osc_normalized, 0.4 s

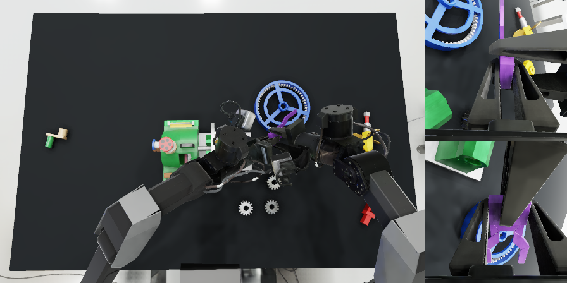R 431 -149 157, 31 61 -73, 77 29 57, 34. L 427 -149 156, 42 -78 -47, -32 -61 73, 11. Camera 325 3 853, 14 0 -99, 0 -100 0

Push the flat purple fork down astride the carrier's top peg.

[0.001, 0.007, 0.016, 0.003, 0.012, -0.002, 1.00, -0.007, 0.004, 0.012, -0.017, 0.012, 0.002, 0.54]
